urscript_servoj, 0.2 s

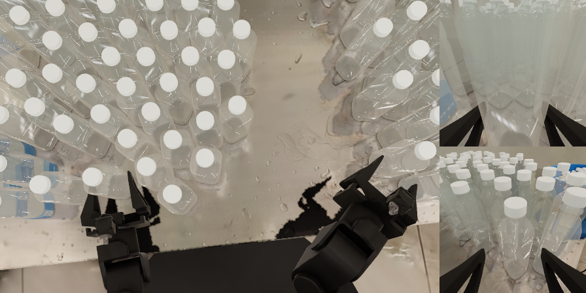R joints 7 4 26 -118 49 -66 68, 307 -265 163, 64 -71 -28, -74 -67 -2, 66. L joints 3 -36 -61 111 42 67 20, 355 212 69, 99 12 -8, 12 -99 0, 65. Camera 267 23 872, 16 -2 -99, -10 -99 0
servoj([0.1275, 0.0743, 0.4512, -2.0557, 0.8478, -1.1536, 1.1932]) # right
rq_move(87) # right
servoj([0.0589, -0.6283, -1.0717, 1.9441, 0.7359, 1.1722, 0.3459]) # left
rq_move(89) # left

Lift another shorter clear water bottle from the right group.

servoj([0.0807, 0.1725, 0.4484, -1.9983, 0.7326, -1.2145, 1.1497]) # right
servoj([0.0270, -0.6331, -1.0911, 1.9740, 0.7123, 1.2012, 0.3483]) # left
rq_move(88) # left
